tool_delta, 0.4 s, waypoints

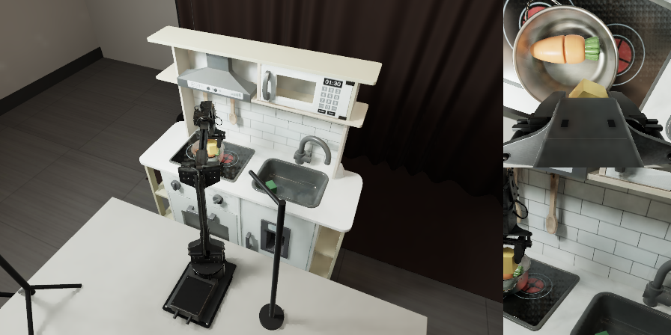R -139 717 885, 1 100 9, 100 -1 -4, 38. Camera 818, 0 68 73, 100 0 0

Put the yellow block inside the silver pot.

R504488500500499499489
